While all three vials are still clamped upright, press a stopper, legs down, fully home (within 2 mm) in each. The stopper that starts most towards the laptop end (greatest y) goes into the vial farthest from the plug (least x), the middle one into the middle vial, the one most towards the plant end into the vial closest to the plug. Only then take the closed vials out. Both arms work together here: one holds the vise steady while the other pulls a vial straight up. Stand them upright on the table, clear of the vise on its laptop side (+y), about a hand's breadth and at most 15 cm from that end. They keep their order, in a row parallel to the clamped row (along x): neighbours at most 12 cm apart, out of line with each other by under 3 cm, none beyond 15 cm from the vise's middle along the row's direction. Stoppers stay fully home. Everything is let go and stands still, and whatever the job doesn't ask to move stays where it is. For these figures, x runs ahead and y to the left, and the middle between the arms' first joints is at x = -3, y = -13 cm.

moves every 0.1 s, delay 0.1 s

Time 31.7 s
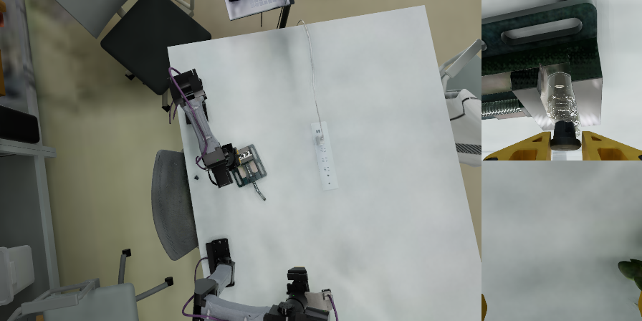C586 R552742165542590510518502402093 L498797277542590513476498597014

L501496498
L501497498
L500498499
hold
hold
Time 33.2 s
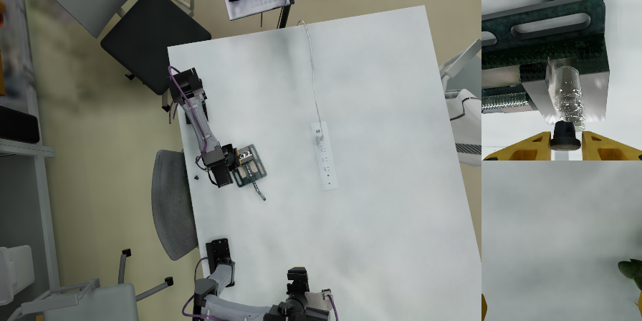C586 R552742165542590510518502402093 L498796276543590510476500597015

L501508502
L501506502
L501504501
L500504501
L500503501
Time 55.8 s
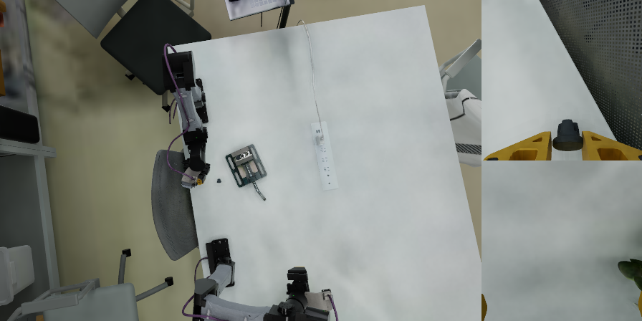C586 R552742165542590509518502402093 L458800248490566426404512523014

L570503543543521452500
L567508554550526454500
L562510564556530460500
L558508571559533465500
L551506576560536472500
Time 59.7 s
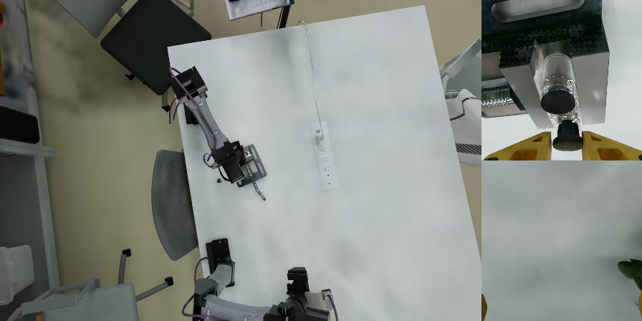C586 R552742165542590509518502402093 L503798279535593510475499597014

hold
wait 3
L499502500
L500504500
L500506500
L500507500
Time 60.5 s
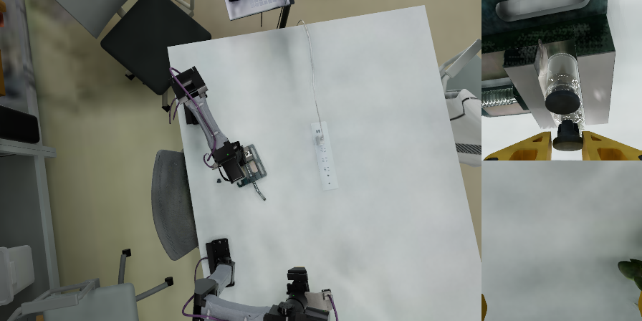C586 R552742165542590509518502402093 L504799278536593509475500597014

L500505499
L500503499
hold
hold
hold
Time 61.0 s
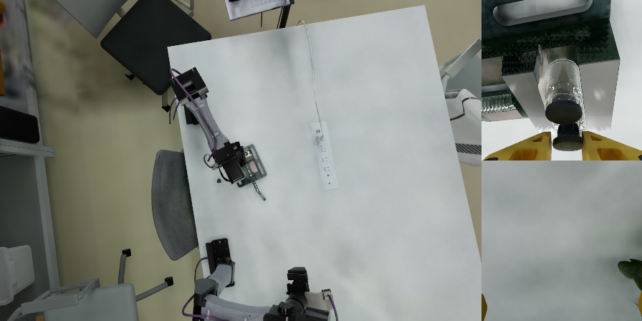C586 R552742165542590509518502402093 L504800278536593509475500597014

hold
L499502500
L499503500
L499503500500500500515
L499502499500500500515
L499501499499500500509
hold
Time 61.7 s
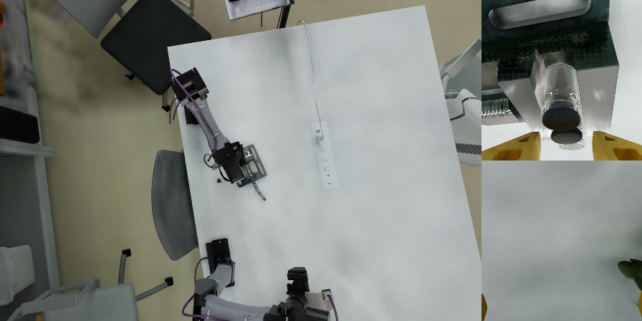C586 R552742165542590509518502402093 L504801278535593509475500597028

hold
L499499499
L500490499
L501483500
L502475501
L503467501
L503470501499500500492
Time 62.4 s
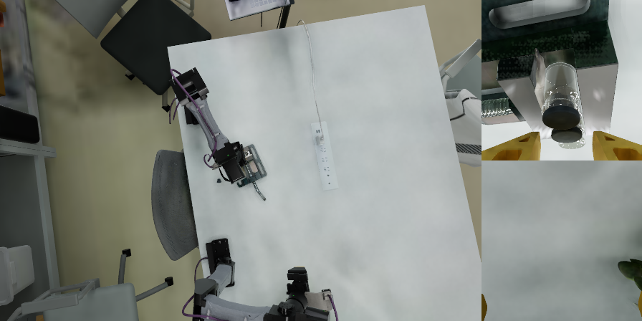C586 R552742165542590509518502402093 L504800278535593510475500597028

L502477503499500500492
L500489505500500500476
L500498504500500500480
L500503503500500500494
L500508503
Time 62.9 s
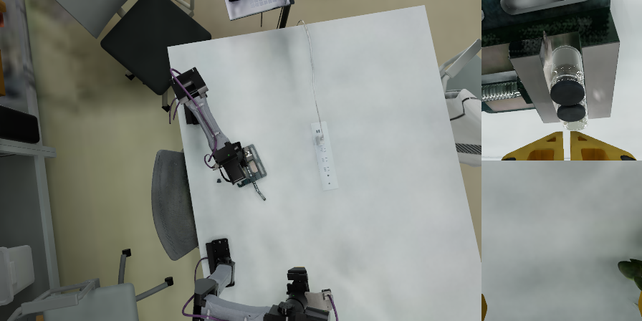C586 R552742165542590509518502402093 L504797278535593510474500597000

L501508502
L502507500
L502503499
L502502499
hold
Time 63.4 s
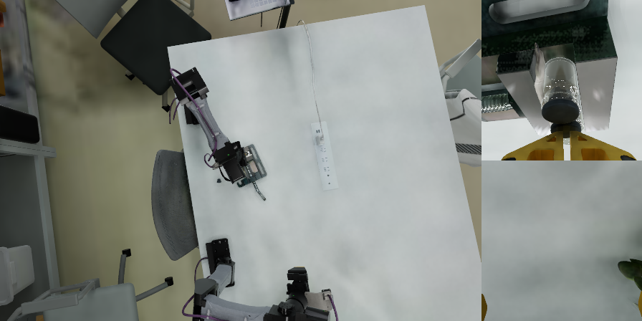C586 R552742165542590509518502402093 L504800278535593510474500597000

hold
hold
hold
L501501502
hold
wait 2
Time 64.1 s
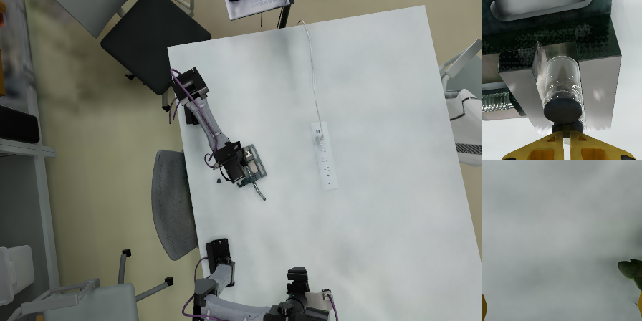C586 R552742165542590509518502402093 L504800278536593509474500597000

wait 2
L500488500
L500476500
L492473490492488503514
L485472479485476505510
L473480470478461508523
L464489465475451512514
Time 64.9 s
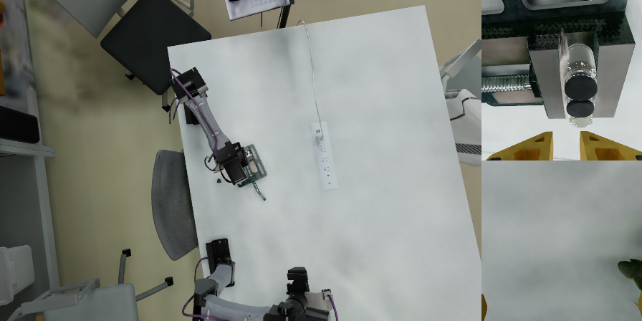C586 R552742165542590509518502402093 L504795275534594506463507593015

L457498464475444517522
L456502464476440520514
L455502464479437521514
L454501463481437522507
L458502466485443520500
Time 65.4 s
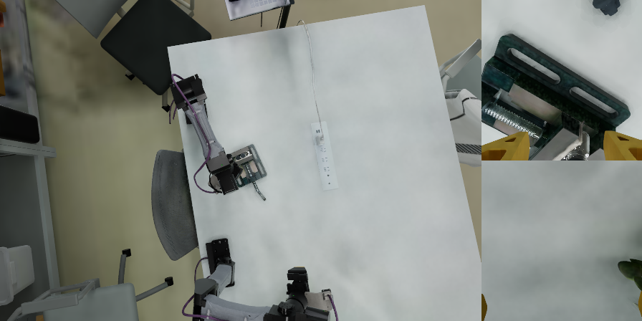C586 R552742165542590509518502402093 L490797263517599496415516549044

L463502470487450519500
L473502475490461515500
L480502477491470511500
L487499481492481507500
L491497484493488504500
